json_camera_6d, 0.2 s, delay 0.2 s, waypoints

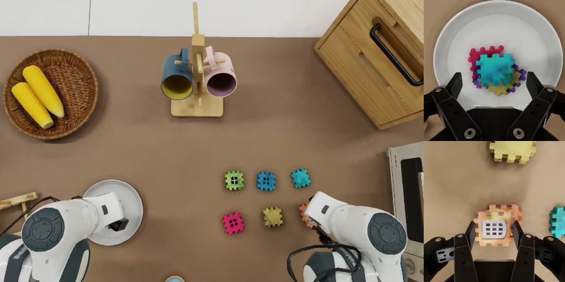R 296 223 857, -3 17 98, -20 -97 16, 54. L -296 198 835, -3 14 99, 90 44 -3, 87. Camera 911, 1 -15 -99
{"right": {"position": [0.296, 0.223, 0.857], "rotation": [-0.980, 0.187, -0.067, -0.195, -0.967, 0.162], "gripper": 0.054}, "left": {"position": [-0.296, 0.198, 0.835], "rotation": [0.437, -0.888, 0.142, 0.899, 0.437, -0.032], "gripper": 0.087}}

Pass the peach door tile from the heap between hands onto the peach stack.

{"right": {"position": [0.290, 0.211, 0.866], "rotation": [-0.979, 0.194, -0.059, -0.200, -0.970, 0.140], "gripper": 0.042}, "left": {"position": [-0.293, 0.198, 0.847], "rotation": [0.432, -0.889, 0.149, 0.901, 0.433, -0.031], "gripper": 0.088}}
